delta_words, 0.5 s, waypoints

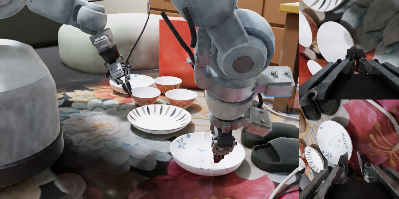R 138 350 594, 4 88 47, -6 47 -88, 23. L -65 405 1096, 41 91 4, -91 41 -10, 3. Camera 444, 0 36 93, 100 0 0

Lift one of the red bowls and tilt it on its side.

R right 0 open 1 L left 3 up 53 near 11 tipnear 4 ccw 1 close 3
